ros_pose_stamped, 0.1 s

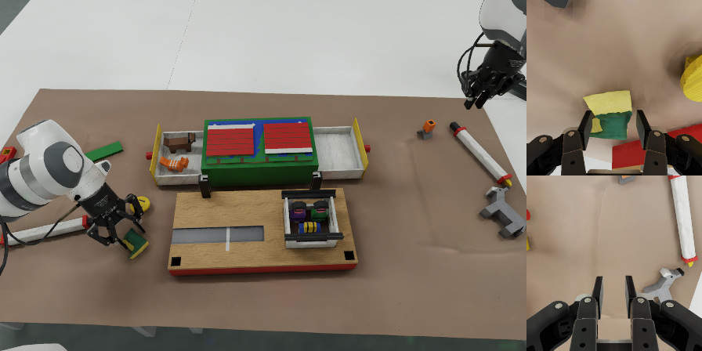R 624 -495 263, 0 0 -100, 8 -100 0, 25. L 354 339 20, -30 -40 -87, 81 -59 0, 54. Camera -2 -10 827, 57 2 -82, 4 -100 0
right_pose: {position: {x: 0.6241, y: -0.4953, z: 0.2634}, orientation: {x: 0.999, y: 0.041, z: -0.001, w: 0.000}}
right_gripper: {position: 0.0248}
left_pose: {position: {x: 0.3536, y: 0.3393, z: 0.0201}, orientation: {x: 0.861, y: 0.438, z: -0.232, w: 0.115}}
left_gripper: {position: 0.0536}

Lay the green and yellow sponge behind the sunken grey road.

right_pose: {position: {x: 0.6250, y: -0.4953, z: 0.2630}, orientation: {x: 0.999, y: 0.040, z: 0.000, w: 0.000}}
right_gripper: {position: 0.0249}
left_pose: {position: {x: 0.3544, y: 0.3397, z: 0.0227}, orientation: {x: 0.861, y: 0.438, z: -0.231, w: 0.117}}
left_gripper: {position: 0.0532}
